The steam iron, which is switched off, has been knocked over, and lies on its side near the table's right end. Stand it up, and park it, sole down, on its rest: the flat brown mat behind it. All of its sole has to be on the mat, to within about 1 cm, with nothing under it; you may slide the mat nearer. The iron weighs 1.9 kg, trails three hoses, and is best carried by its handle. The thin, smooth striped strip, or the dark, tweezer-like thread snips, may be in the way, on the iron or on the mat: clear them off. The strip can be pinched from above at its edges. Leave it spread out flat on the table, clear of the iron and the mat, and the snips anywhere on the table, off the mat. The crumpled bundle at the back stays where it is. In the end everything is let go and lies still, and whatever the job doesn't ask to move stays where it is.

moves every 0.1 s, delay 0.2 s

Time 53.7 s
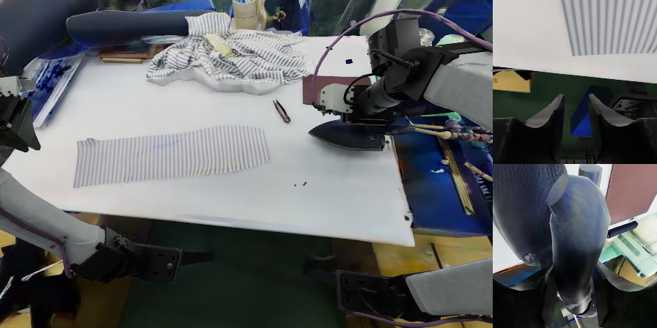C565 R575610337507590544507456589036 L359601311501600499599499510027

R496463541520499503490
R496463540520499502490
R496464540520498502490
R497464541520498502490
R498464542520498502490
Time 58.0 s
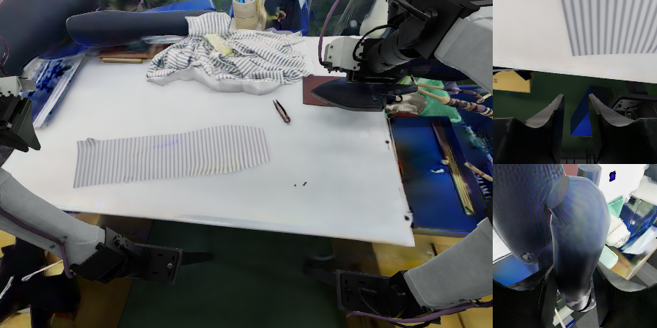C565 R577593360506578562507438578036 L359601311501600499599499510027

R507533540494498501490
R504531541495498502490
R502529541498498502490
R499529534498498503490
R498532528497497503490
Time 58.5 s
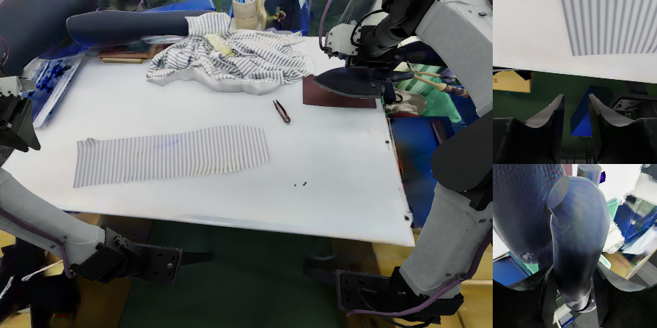C565 R581597375508580560507440579036 L359601311501600499599499510027

R497537520496497503490
R497541515495497503490
R497544513495498503490
R498544513496498503490
R498542514498498503490
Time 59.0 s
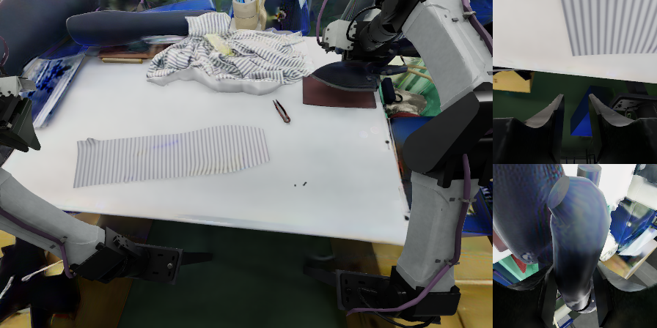C565 R581600383508579560507439579036 L359601311501600499599499510027

R498538514499498503490
R498538514500498503490
R498540514500498503490
R498544513499498503490
R498543511498499503490
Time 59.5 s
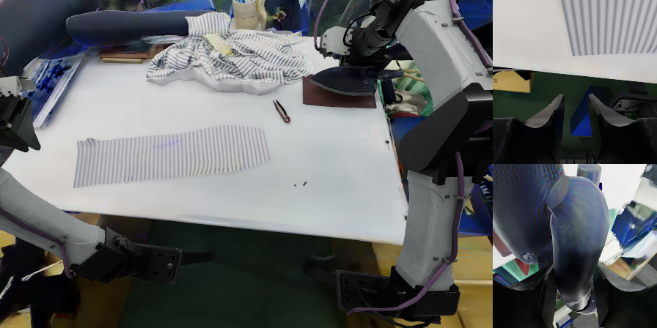C565 R581604384508580559506441580036 L359601311501600499599499510027

R498542511499499504490
R498540511499499504490
R498539511499499504490
R498537509499499504490
R498536509499499504490
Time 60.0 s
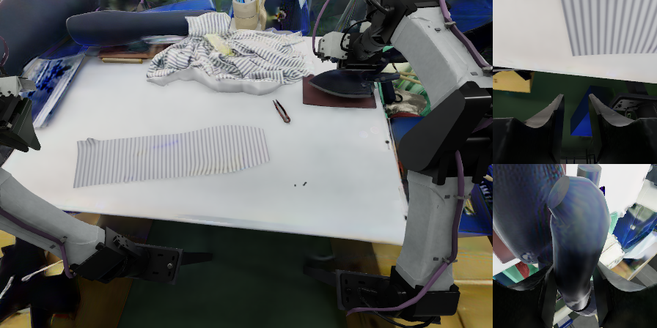C565 R581607384508580559506441580036 L359601311501600499599499510027

R498536509499499504490
R498533509499499504490
R498529509499499503490
R498523509
R498515509
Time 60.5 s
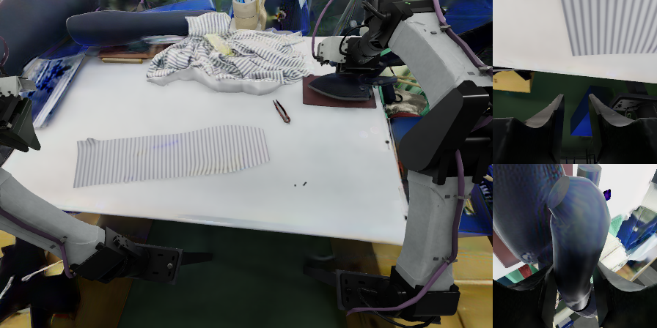C565 R581612384507581558506442581036 L359601311501600499599499510027

R500513507
R500512506
R501511505
R501511504
R501511504
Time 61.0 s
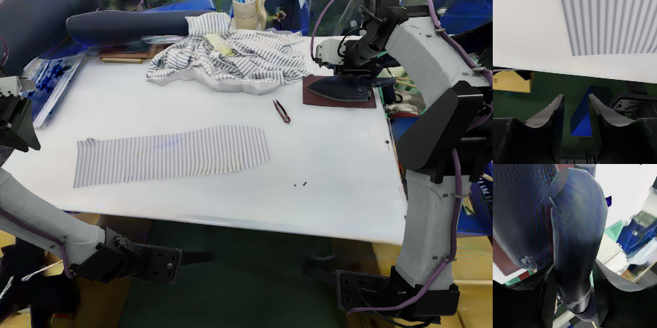C565 R580613386505581558506442581036 L359601311501600499599499510027

R501510503
R500510501
R500510502
R500509502
R500509502
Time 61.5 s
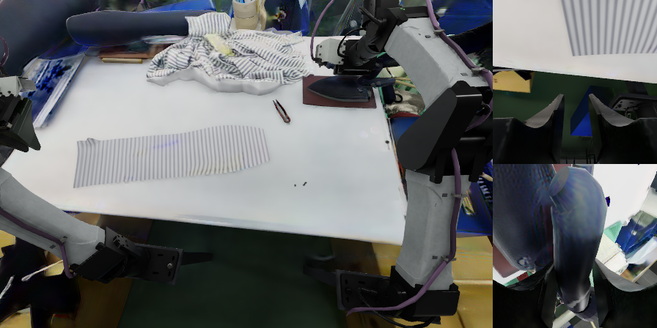C565 R581613386505581559506441580036 L359601311501600499599499510027

R500509502
R500509502
R500508502
R500508502
R500508502
R500508502
R500508502
R500508502
R500508502
R500508502
R500508502
R500508502500500501529
R500508502500500501529
R500508501500500501526
R499517491493499501500
R498517490493499501500
R498517489493499501500
R498516489493499501500
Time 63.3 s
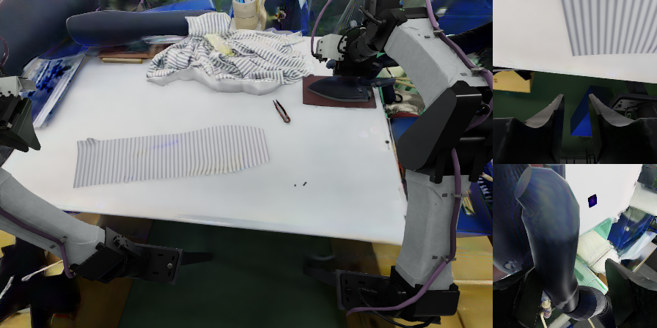C565 R581611390506576564507435576065 L359601311501600499599499510027

R497500478493499501500
R495483466492499501500
R494466456492499501500
R492442451494498501500
R492430448495498501500
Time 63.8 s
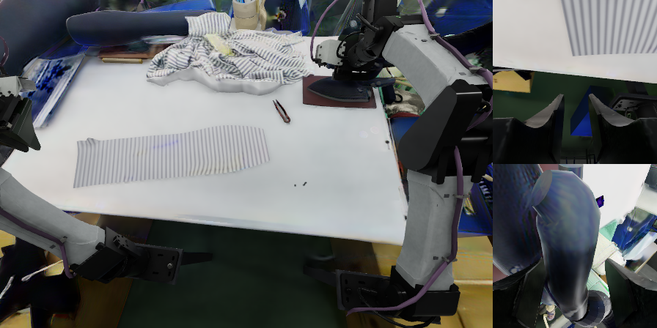C565 R582614388506577563507436577065 L359601311501600499599499510027

R491435443492498501500
R490443442490498500500
R489452439487498500500
R489470448487498500500
R491482456487499500500
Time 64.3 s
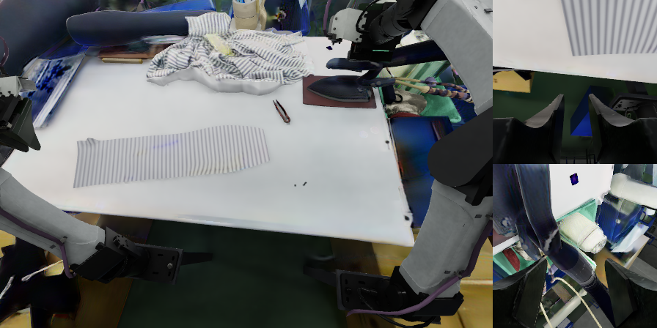C565 R582589380506573568508432572065 L359601311501600499599499510027

R491492462488499500500
R491497467488498500500
R491499468489498500500
R491498469489498500500
R491497471490498500500
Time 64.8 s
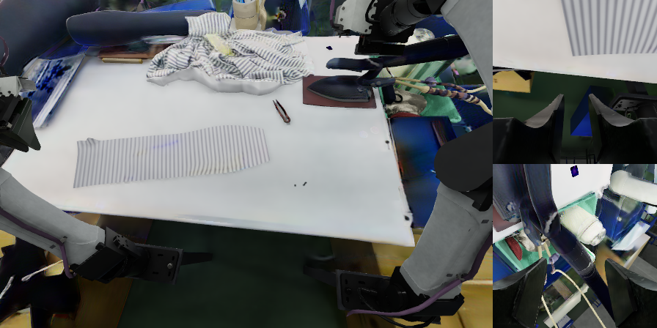C565 R582584375506574567508433574065 L359601311501600499599499510027

R492499474491499501500
R496503479492499500500
R500508484492500500500
R502511488493501500500
R501512492494501501500
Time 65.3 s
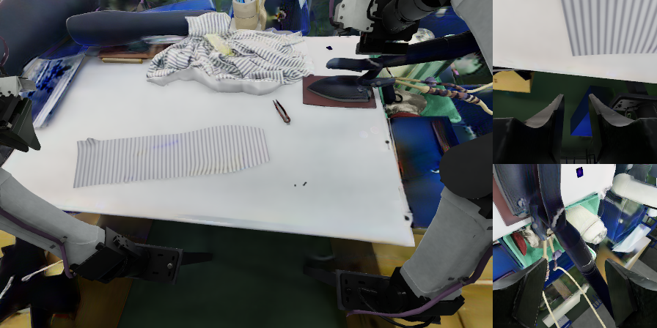C565 R579580370505576565506435576065 L359601311501600499599499510027

R501509496496501501500
R501507499
R501505501
R501504502
R500503503
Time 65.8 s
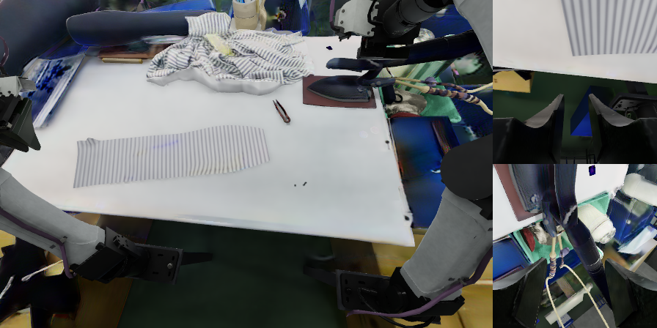C565 R580582367505580560507440579065 L359601311501600499599499510027

R500503503
R500503503
R500506502
R500507502
R500507502
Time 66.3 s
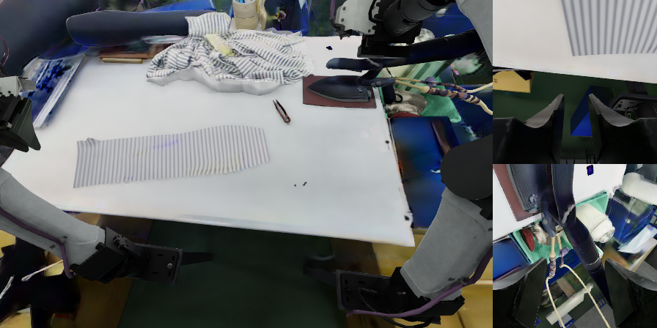C565 R580581367505579561507439579065 L359601311501600499599499510027

R500507502
R500506502
R500506502
R500504501
hold
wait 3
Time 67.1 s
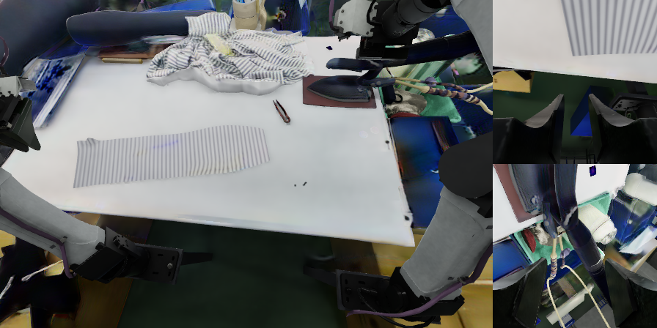C565 R580582368505580560507440580065 L359601311501600499599499510027

hold
hold
hold
hold
hold
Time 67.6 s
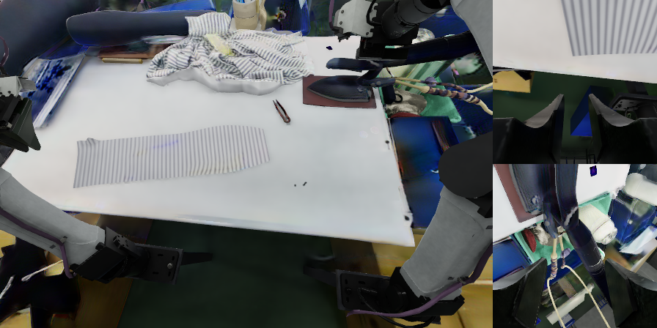C565 R580583368505580560507440580065 L359601311501600499599499510027

done
